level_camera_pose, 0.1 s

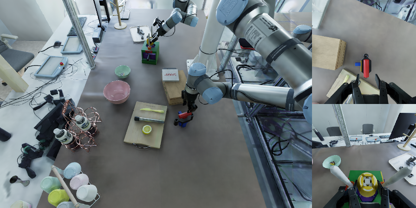R -41 812 1282, -69 72 12, 17 0 99, 63. L 194 801 554, 0 100 0, 37 0 -93, 55. Camera 1000, 1 81 59, 100 -1 0
R490703570431572512517500599063 L548700389500600500537500407055

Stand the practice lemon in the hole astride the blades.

R490707570432572511517500599023
